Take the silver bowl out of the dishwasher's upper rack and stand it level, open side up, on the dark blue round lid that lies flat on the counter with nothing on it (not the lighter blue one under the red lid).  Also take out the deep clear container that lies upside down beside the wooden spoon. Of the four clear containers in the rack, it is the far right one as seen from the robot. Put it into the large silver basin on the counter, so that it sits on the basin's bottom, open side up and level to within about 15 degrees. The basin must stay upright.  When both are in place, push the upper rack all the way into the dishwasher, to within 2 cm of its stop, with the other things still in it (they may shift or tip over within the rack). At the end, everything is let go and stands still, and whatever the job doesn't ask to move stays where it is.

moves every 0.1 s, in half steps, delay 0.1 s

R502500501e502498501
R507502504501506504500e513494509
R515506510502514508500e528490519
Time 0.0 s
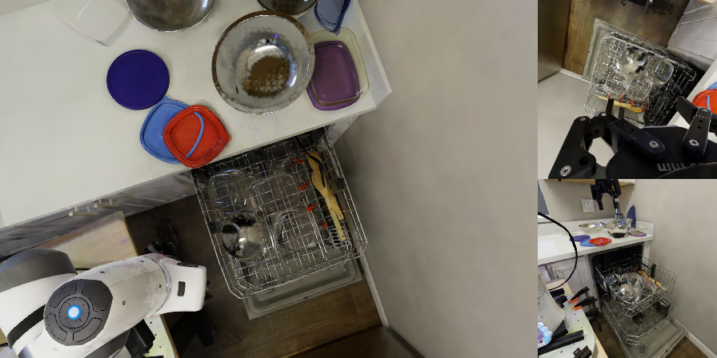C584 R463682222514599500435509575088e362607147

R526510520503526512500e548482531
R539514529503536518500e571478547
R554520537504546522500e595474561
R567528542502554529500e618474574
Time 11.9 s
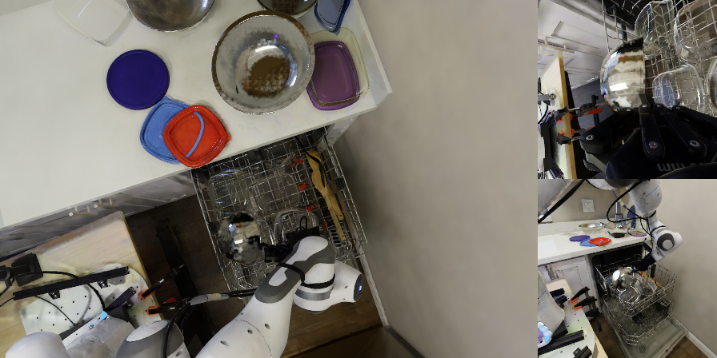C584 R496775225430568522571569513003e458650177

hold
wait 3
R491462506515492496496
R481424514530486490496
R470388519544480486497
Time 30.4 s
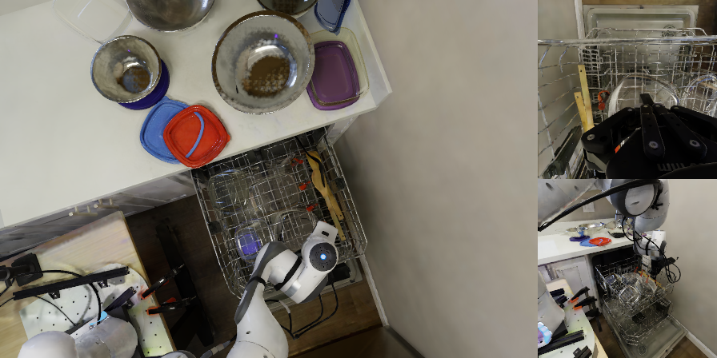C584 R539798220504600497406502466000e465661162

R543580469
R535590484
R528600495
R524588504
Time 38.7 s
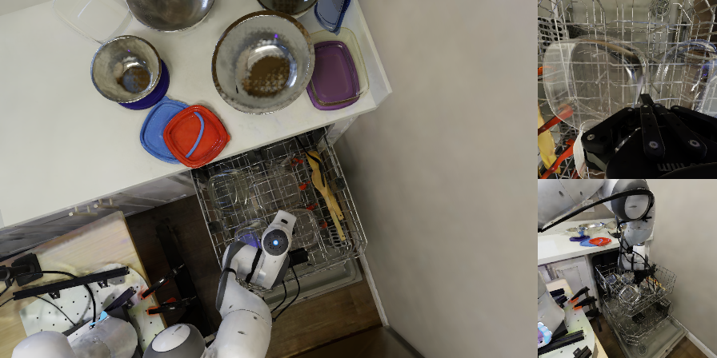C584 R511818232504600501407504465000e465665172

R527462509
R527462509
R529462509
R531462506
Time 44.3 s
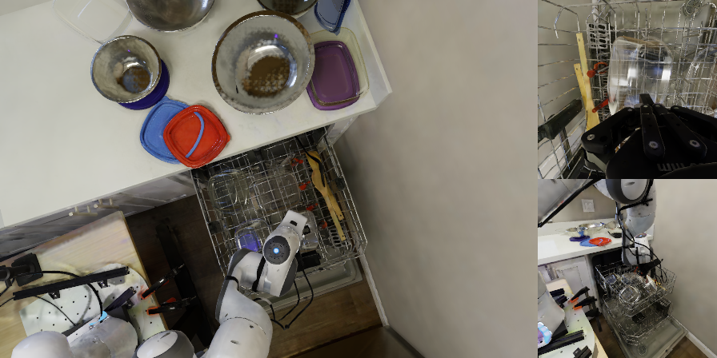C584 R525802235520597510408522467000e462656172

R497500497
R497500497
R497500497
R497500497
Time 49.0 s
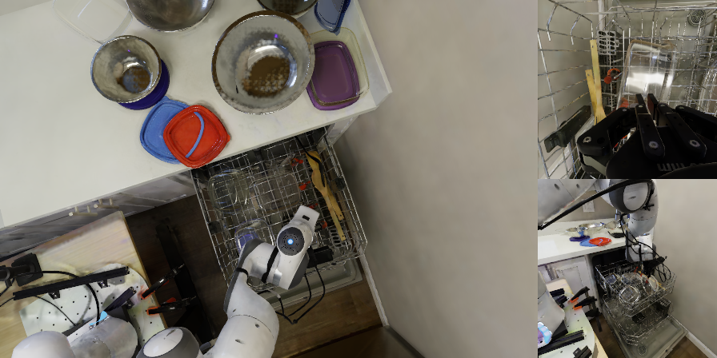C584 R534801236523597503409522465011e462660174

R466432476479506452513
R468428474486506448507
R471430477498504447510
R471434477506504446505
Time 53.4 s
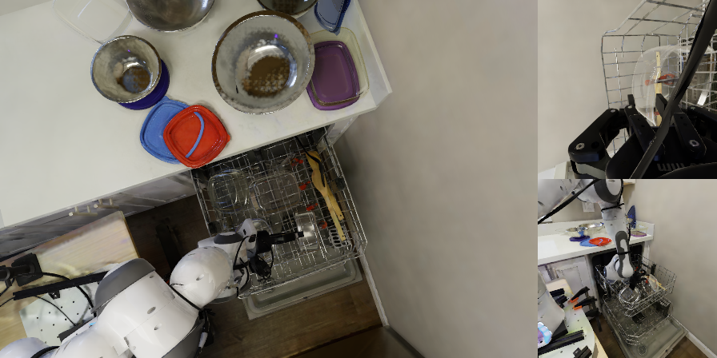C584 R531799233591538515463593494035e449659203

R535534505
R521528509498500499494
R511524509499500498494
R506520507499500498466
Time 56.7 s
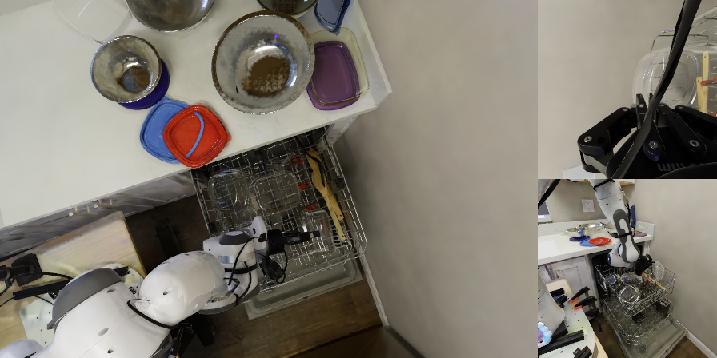C584 R541769235595529515472596495009e440642201

hold
R500508500
R502508501
R502506501
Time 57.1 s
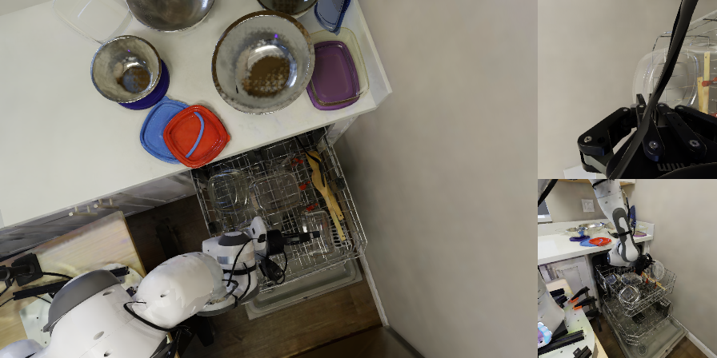C584 R541768235595529515472596494009e440640201

R503506503
R503506503
R503506503
R504506501
R504506501
R500476508512512505490
R496446516523524508490
R492418523532536512490
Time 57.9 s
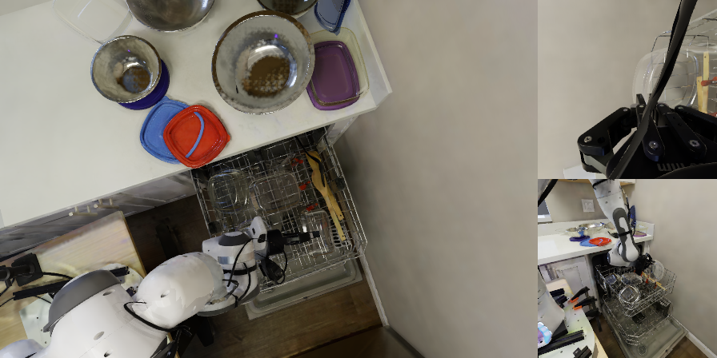C584 R541768235595530514471596496009e439640201

R487394528539540512490
R482384526539542514490
R481384522539542514490
R478388516537542515490
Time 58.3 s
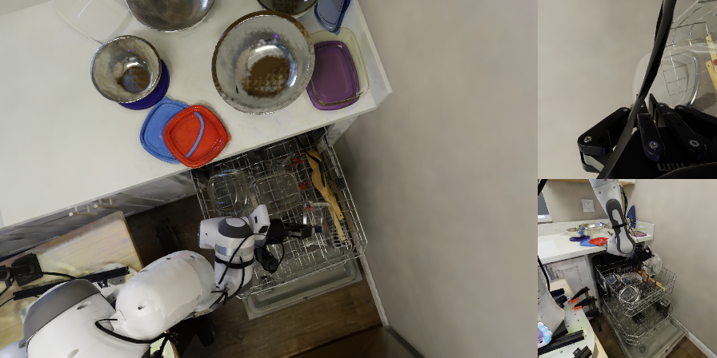C584 R540755240594533502467592519009e435633198

R478392516537542515490
R478394516535540515490
R478396516535540515490
R478398516535540515490
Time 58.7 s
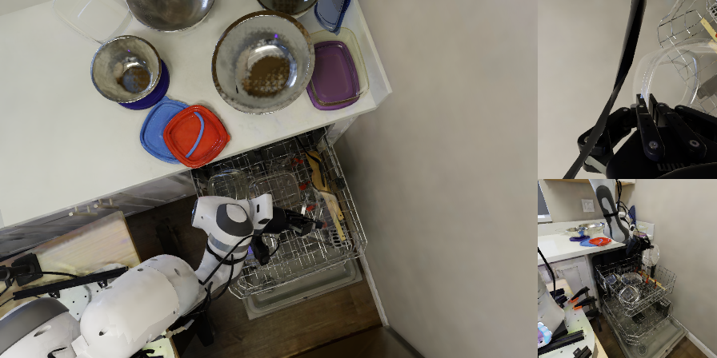C584 R538740243591540490468584544009e428624193

R478400516535540515490
R477404521535540515490
R475406523536540517490
R472410526536540517490
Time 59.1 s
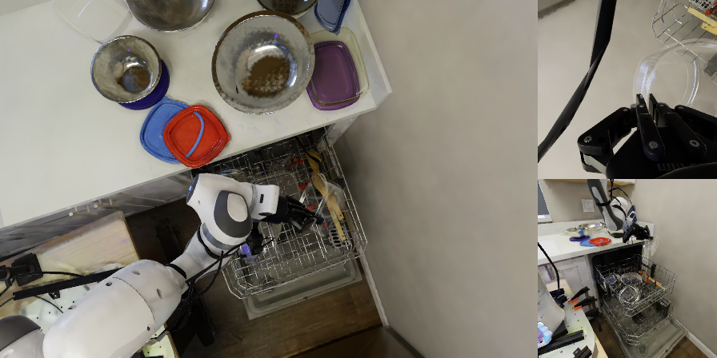C584 R536725247585549480474571565009e423619189

R470414527535540515490
R466418528533542516490
R465424530533542516490
R460430536531544516490
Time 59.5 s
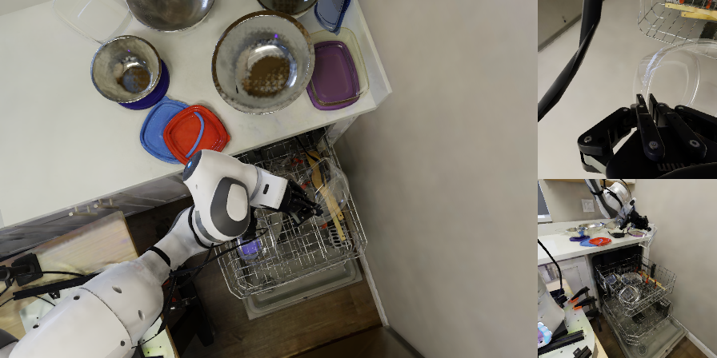C584 R533712253577559476484554582009e419615187

R459434540531542516490
R454440546532542518490
R451444549532544518490
R448450554532544518490
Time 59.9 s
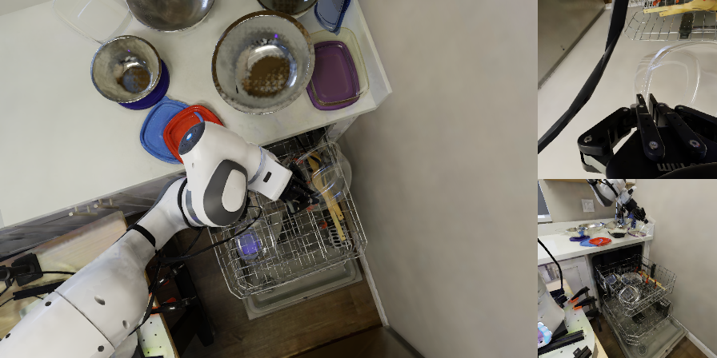C584 R529701260568569474497537593009e417614187

R444454561534546518490
R440464570534546518490
R437474579534546520490
R434484586534546520490
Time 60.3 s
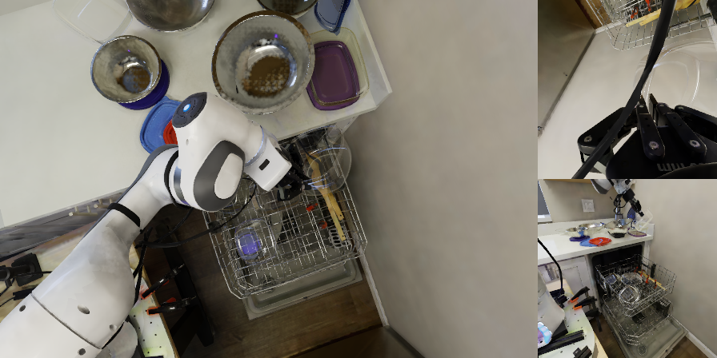C584 R523691268558578475514520597009e417615188

R434492591534544520490
R447502571524534518490
R445506571524534518490
R440508576524534518490
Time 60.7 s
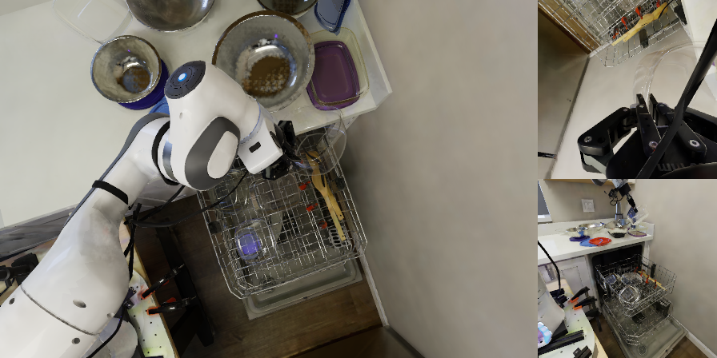C584 R517687278550585480530505595009e418617192

R442510570521530517490
R436510578521530517490
R431512581522532519490
R432514579519532518490
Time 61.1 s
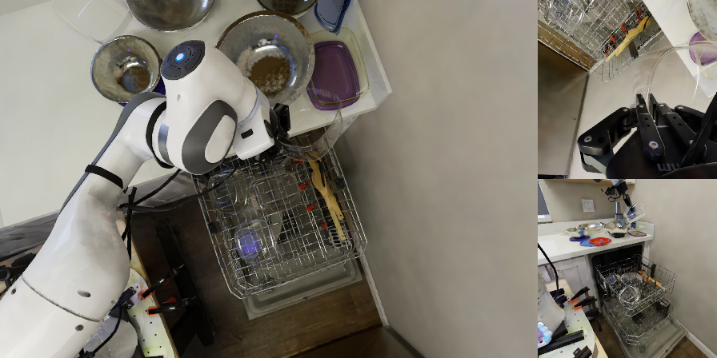C584 R511685288544589485542494590009e419620195

R430514584522532519490
R427516588524532518490
R430516584522530519490
R428516584522530519490
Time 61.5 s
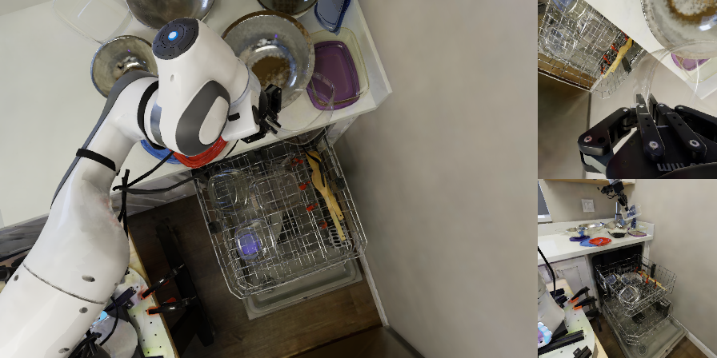C584 R505685299538592492555485582009e420623200

R424516587522532521490
R425516583522530519490
R424520585522530519490
R422522588522530521490
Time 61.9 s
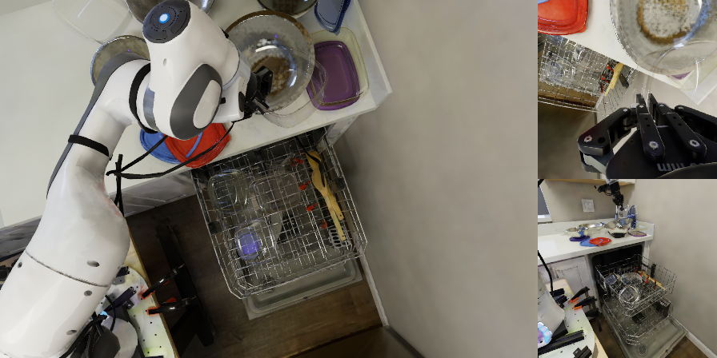C584 R498685310533594499566478572009e421627204

R424522587522530519490
R427530590522528519490
R428536594524528518490
R428542601526528518490
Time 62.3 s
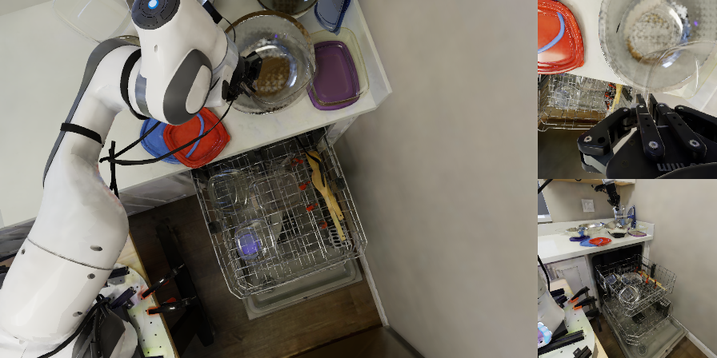C584 R490686321529596505576474560009e421630208

R442538578519520516490
R452556567512514513490
R460572559508510512490
R462586560505508511490
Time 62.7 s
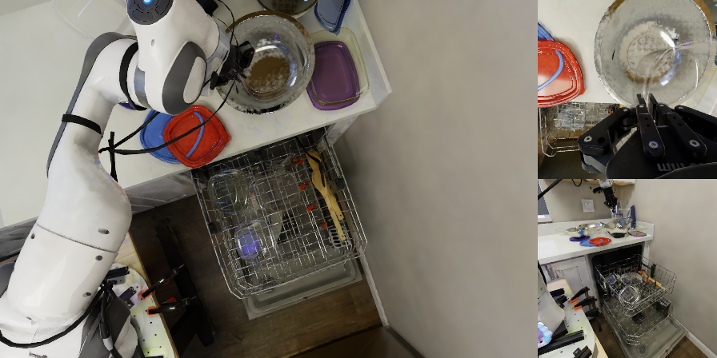C584 R486691330526596511582472550009e421635212

R464578551505506511490
R467574546503504510490
R472564541502504508490
R473556536502504506490
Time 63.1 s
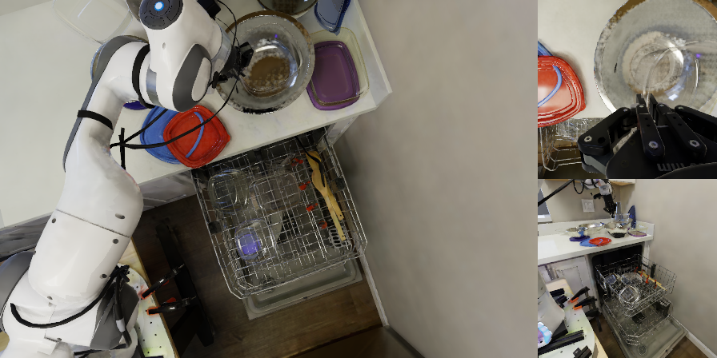C584 R484701336524596513583473548009e422640215

R474550532
R474544528
R476538525
R477534523
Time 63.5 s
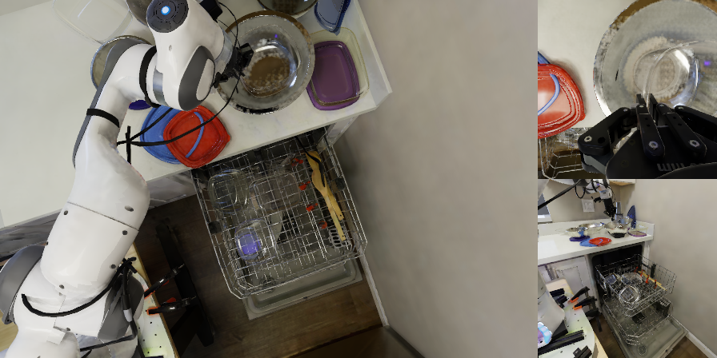C584 R483707339523596514584473548009e423643217

R477532521
R477532521
R477532521
R476528519
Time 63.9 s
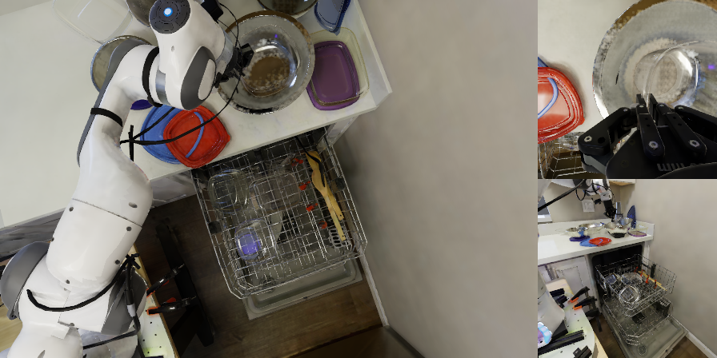C584 R483710340523596514584473548009e423645218

R476524517
R477520515
R476516513
R476514513
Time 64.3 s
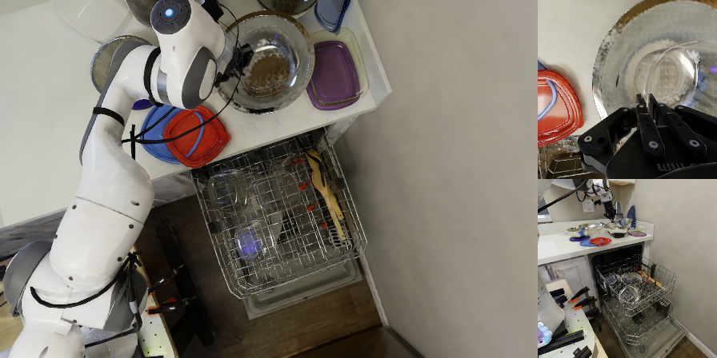C584 R483711341523596514584473547009e423647219

R476514513
R480514510
R487510506
R496506499
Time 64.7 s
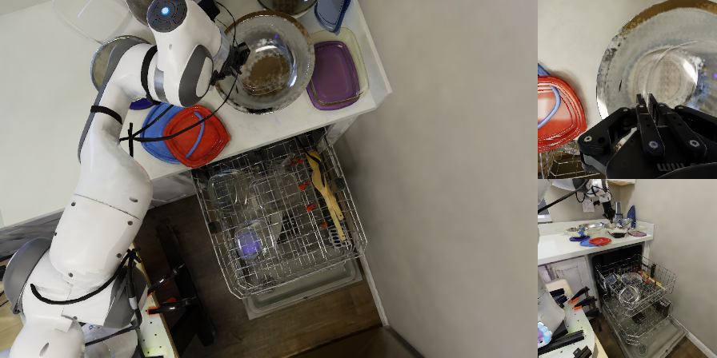C584 R481713342522596514584474547009e423648220

R501500496
R502498493
R500496492
R496498495
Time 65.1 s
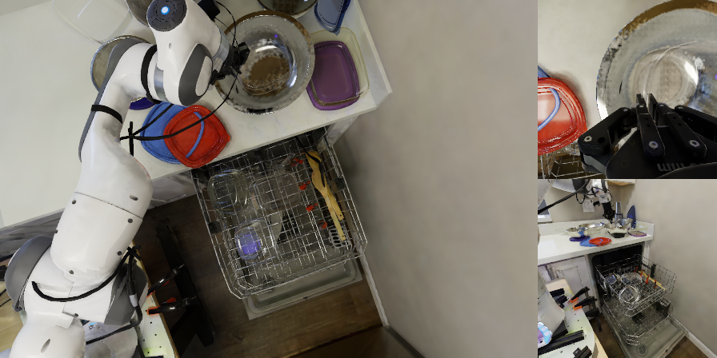C584 R481713343523596514585474546009e422649221

R496500495
R495500497
R495500497
R496500499
R496500499
R496500499
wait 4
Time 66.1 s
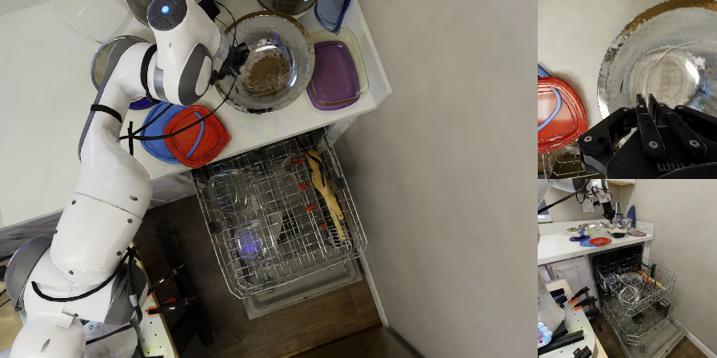C584 R480713342522597513585474546009e422649221

R499514498
R499530498
R499530498
R500536500
R505536503
R508534506505500496490
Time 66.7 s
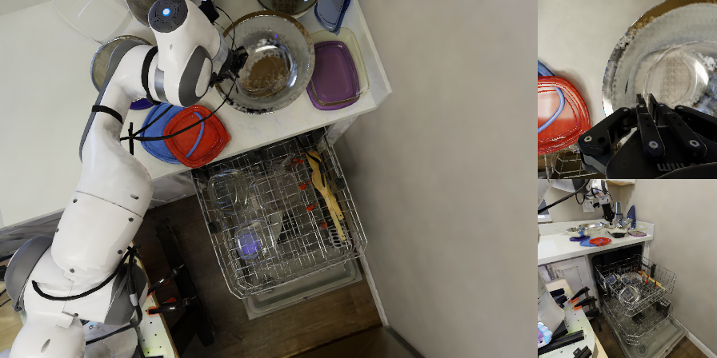C584 R479717341521597511585476547009e422649221

R510532506505500496490
R512530505505502496490
R512524505505502495490
R514524506505502495490
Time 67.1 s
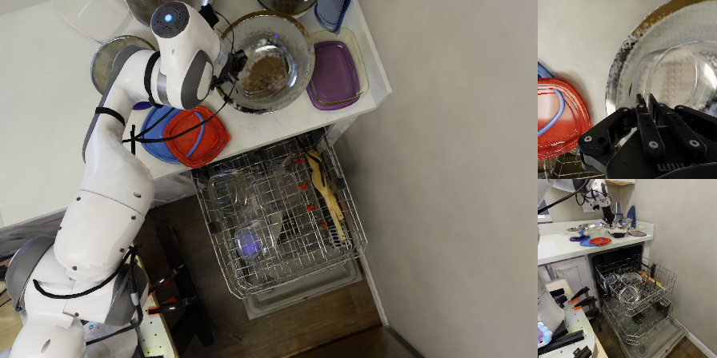C584 R478721341521597511584476548009e423649221

R514524506505502495490
R514522506505502495490
R514522505505502495490
R514520505
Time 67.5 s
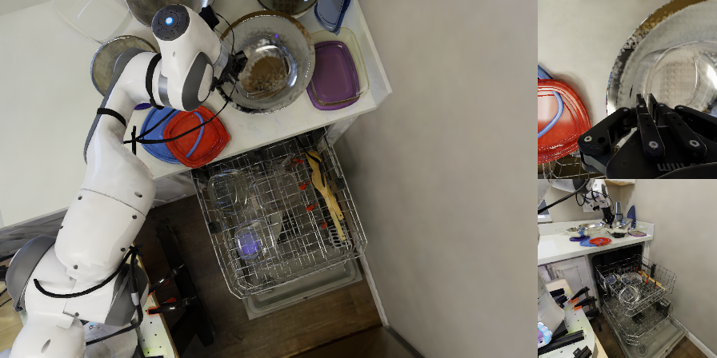C584 R479722341521597512584476548009e423649221

R511520503
R511518503
R511518501
R510518499
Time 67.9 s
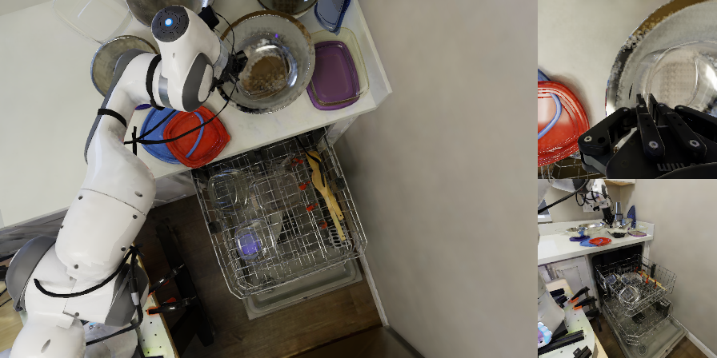C584 R479722342522597513584474547009e423649221

R508514498
R503510497
R501508496
R499506496
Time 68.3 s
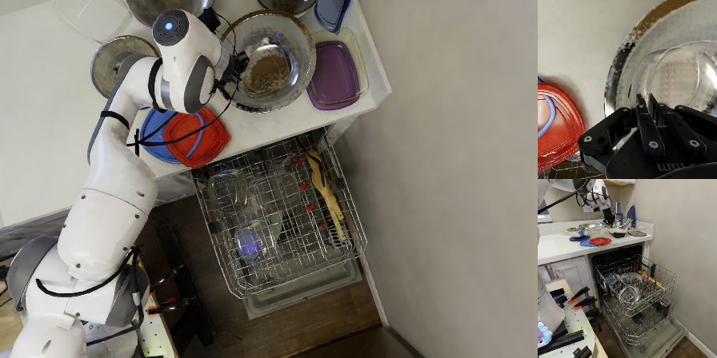C584 R480724342524596514584472547009e423649220

R499506496
R499504496
R499504496
R499504496
R499504496
R497504497
R498502499
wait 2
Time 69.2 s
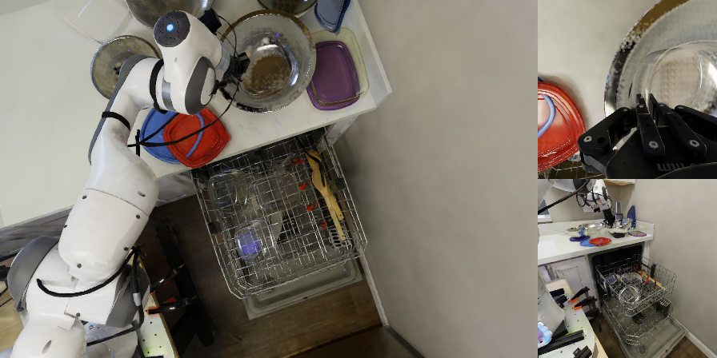C584 R481724342524596513584473547010e423649220

hold
R498500501499500502514
R498500501499500502512
R498500501499500502512
R500492506
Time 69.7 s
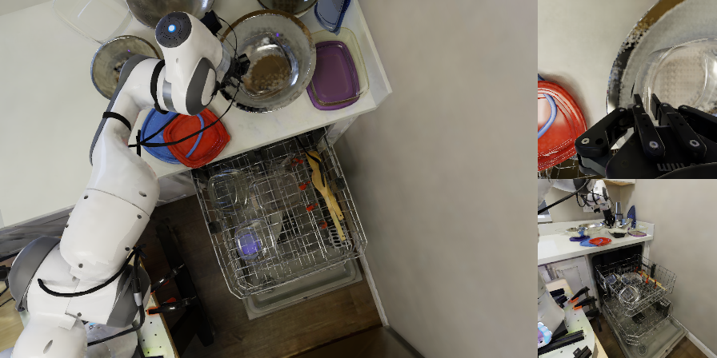C584 R480726341523597512585474547019e423649220

R500480508
R501476510
R502478508
R501486504
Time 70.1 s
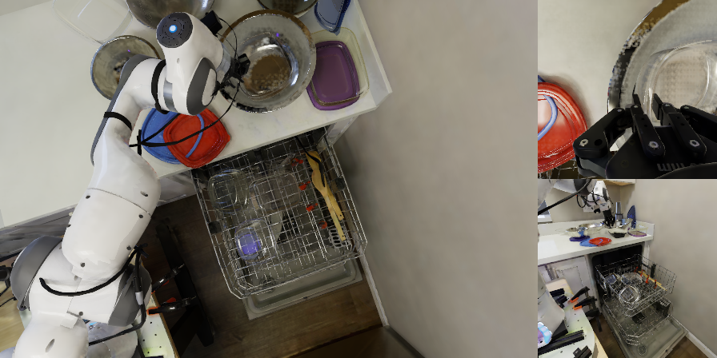C584 R480726342522597513585474547022e424649221

R500492500
hold
hold
R493482496
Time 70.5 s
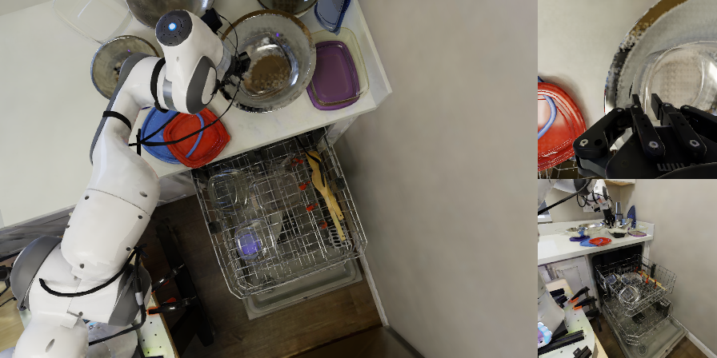C584 R480724342523597513585474546022e424649220

R488462495
R486438487
R486422481501498498500
R492402465503496497500
R496392447505496496500
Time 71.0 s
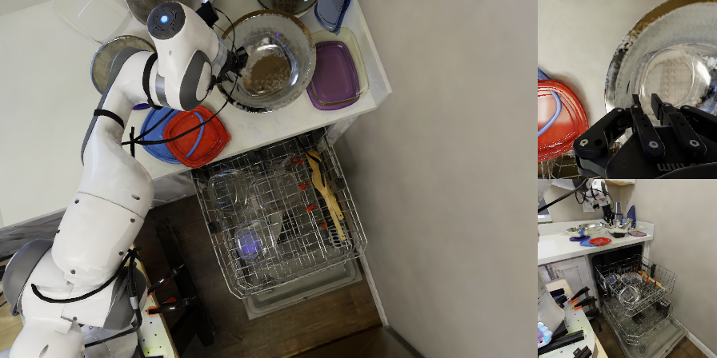C584 R479716342524596514584473546022e423645219

R501394419507494496500
R503400398511492493500
R501428398511492493500
R495458406511492493500
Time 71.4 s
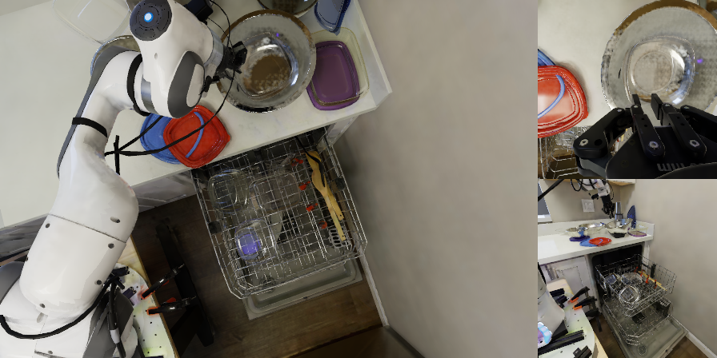C584 R481699335525595519583469546022e421633210

R489484422509494494500
R487498437507494494500
R491502451507494496500
R493500458507496496500
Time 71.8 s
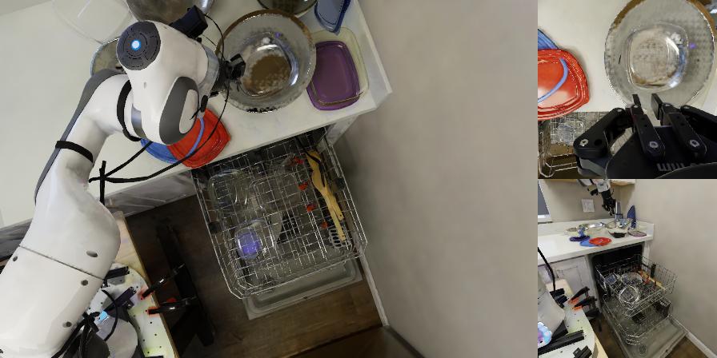C584 R481694326528594522581465546022e418622200

R497498466507496496500
R497494468507496496500
R498494469508496498500
R497494474508496498500
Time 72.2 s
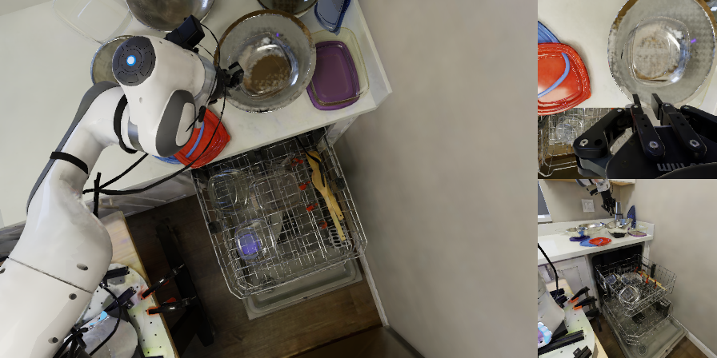C584 R480693322529593524581463546022e416619196

R499496480506496498500
R498498486506496498500
R499500490506496498500
R500500494506496498500
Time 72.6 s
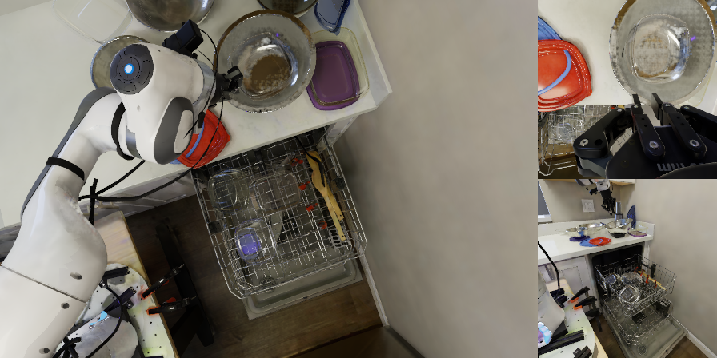C584 R480692320529593525580463547022e415617194

R500502494
R500500494
R500500494
hold
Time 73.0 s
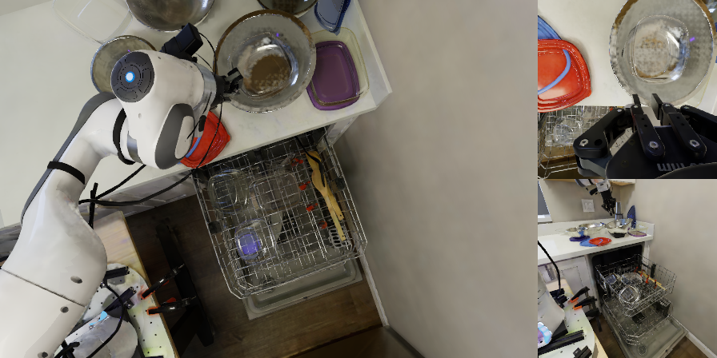C584 R480693320529592527579461547022e415616193

hold
hold
hold
R501500504
